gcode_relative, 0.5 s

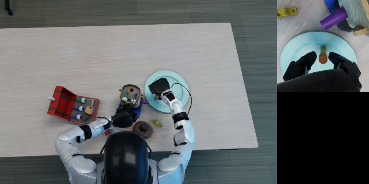R 373 -135 69, -1 -2 -100, 70 71 -1, 25, tips -9 66 130, -10 97 128, -47 40 57. L 292 10 77, 77 -16 -62, -21 -98 0, 23, tips 3 68 122, 2 99 128, 45 46 56. Camera 28 -32 1064, 34 -1 -94, -1 -100 1

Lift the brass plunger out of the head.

T1 G91 G1 X-0.9 Y0.4 Z31.0 A2.8 B0.3 C-1.2 S33.3
T1 M100 (thumb) -0.1 -0.9 0.2
T1 M100 (index) -0.4 1.1 0.3
T2 G91 G1 X0.0 Y0.0 Z0.0 A0.0 B0.0 C0.0 S0.0
